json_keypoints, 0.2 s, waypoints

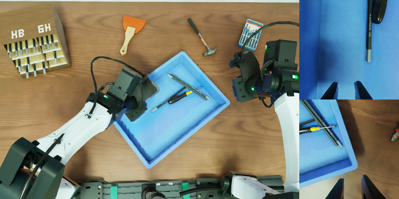R 294 -268 199, 32 11 -94, 28 -96 -1, 17. L 286 25 83, 29 -38 -88, -81 -59 -1, 18. Camera 30 30 885, 32 -4 -95, -3 -100 3
{"right": {"points": [256.3, -280.9, 312.0, 289.0, -250.3, 199.1, 299.4, -286.1, 198.6]}, "left": {"points": [250.9, 71.0, 188.4, 270.8, 13.7, 83.1, 301.4, 36.2, 83.5]}}

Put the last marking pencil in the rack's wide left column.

{"right": {"points": [256.3, -280.9, 312.1, 289.0, -250.3, 199.2, 299.5, -286.2, 198.7]}, "left": {"points": [244.4, 62.8, 176.4, 262.9, 6.1, 70.6, 292.5, 28.0, 70.5]}}
